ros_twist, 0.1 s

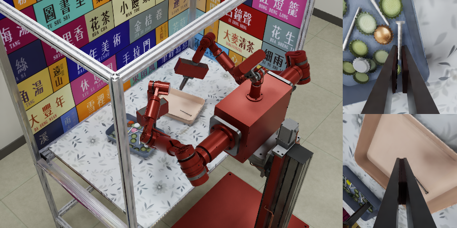R 528 -159 116, 23 31 -92, -58 -72 -38, 0. L 465 121 47, -1 0 -100, -18 -98 0, 4. Camera -656 1207 1759, 47 -51 -71, -74 -68 0

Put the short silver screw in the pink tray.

right_twist: {linear: {x: 0.000, y: 0.000, z: 0.000}, angular: {x: 0.00, y: 0.00, z: 0.00}}
right_gripper: {position: 0.000}
left_twist: {linear: {x: -0.004, y: -0.054, z: 0.079}, angular: {x: 0.00, y: -0.02, z: -0.01}}
left_gripper: {position: 0.000}
